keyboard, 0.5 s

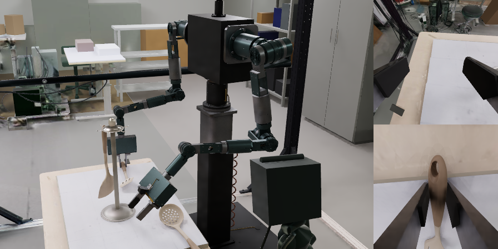R -339 962 2011, 2 100 -6, 97 0 25, 22. L -180 799 1295, -67 67 -33, -44 1 90, 80. Base. Camera 978, 0 34 94, 100 0 0

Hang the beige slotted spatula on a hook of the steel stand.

R> d3 r47 s9 q2 x22
